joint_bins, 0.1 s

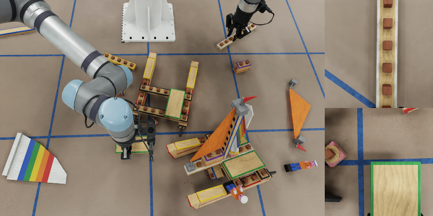R joints 44 -29 50 -75 119 -34, 654 -88 46, -1 0 -100, 100 -2 -1, 64. L joints -1 -68 -124 -124 -90 -213, 128 413 36, -1 0 -100, 84 55 -1, 35. Camera 851 -9 816, -41 6 -91, 5 100 5

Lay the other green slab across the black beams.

124 126 142 118 125 100 68 128 128 128 128 128 128 103
